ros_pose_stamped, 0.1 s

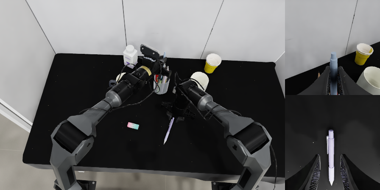R 298 -89 56, -9 8 -99, -36 -93 -4, 25. L 482 -27 237, 77 -55 -33, -55 -83 9, 9. Camera -48 51 900, 48 0 -88, 2 -100 1
right_pose: {position: {x: 0.2982, y: -0.0886, z: 0.0564}, orientation: {x: -0.981, y: 0.184, z: 0.050, w: 0.030}}
right_gripper: {position: 0.0250}
left_pose: {position: {x: 0.4815, y: -0.0272, z: 0.2373}, orientation: {x: 0.788, y: -0.212, z: 0.540, w: 0.204}}
left_gripper: {position: 0.0089}

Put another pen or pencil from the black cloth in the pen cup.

right_pose: {position: {x: 0.2980, y: -0.0886, z: 0.0562}, orientation: {x: -0.981, y: 0.185, z: 0.050, w: 0.030}}
right_gripper: {position: 0.0262}
left_pose: {position: {x: 0.4854, y: -0.0262, z: 0.2463}, orientation: {x: 0.779, y: -0.199, z: 0.555, w: 0.213}}
left_gripper: {position: 0.0000}
